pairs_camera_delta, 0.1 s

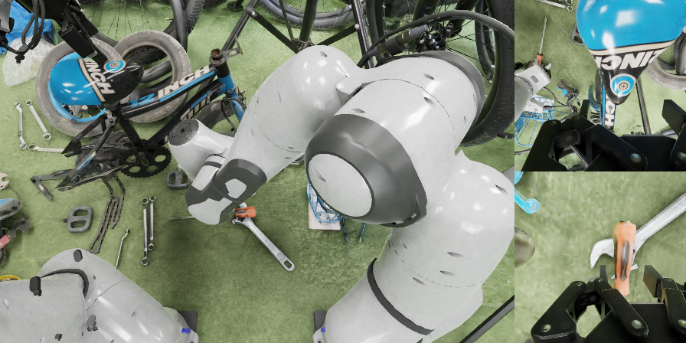R -70 100 944, 22 52 82, 7 83 -55, 52. L -331 -259 712, 29 36 89, -41 -79 45, 89. Camera 908, 0 -54 -84

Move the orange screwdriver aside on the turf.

R: position x=+4 y=+11 z=+11 rotation rx=-0.1 ry=-1.6 rz=+2.1 grip=-1 | L: rotation rx=-0.1 ry=-0.1 rz=+0.1
